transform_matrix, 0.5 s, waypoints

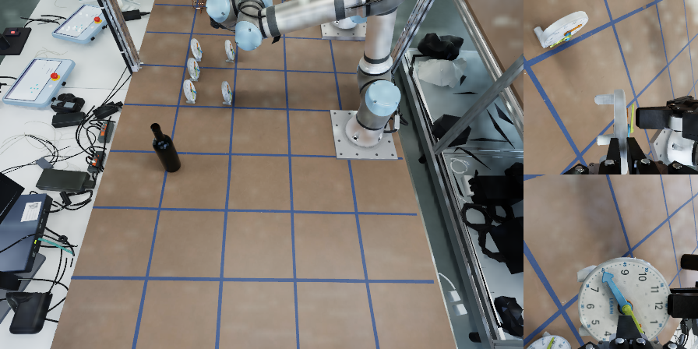R 473 -22 214, 30 64 -71, 30 64 70, 0. L 487 39 231, -30 -64 -71, -29 -65 70, 10. Camera 449 1126 1008, -3 -48 -88, -100 -2 4
right matrix: -0.906 0.302 0.298 0.473 0.424 0.642 0.639 -0.022 0.002 0.705 -0.709 0.214; gripper: 0.000
left matrix: 0.908 -0.293 -0.298 0.487 -0.418 -0.647 -0.638 0.039 -0.006 0.704 -0.710 0.231; gripper: 0.010

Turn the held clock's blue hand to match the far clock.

right matrix: -0.905 0.301 0.299 0.439 0.425 0.642 0.638 -0.006 0.000 0.705 -0.710 0.215
left gripper: 0.000
